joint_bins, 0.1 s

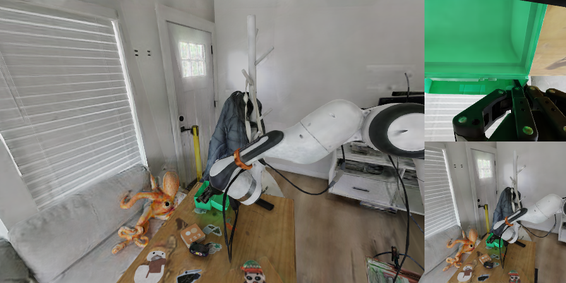R joints -31 22 36 -118 56 185 -69, 731 -29 55, 70 12 -71, -17 99 -1, 4. Camera 323 489 578, 49 -79 -36, -86 -51 -6

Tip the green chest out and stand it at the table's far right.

128 128 128 128 128 128 128 1
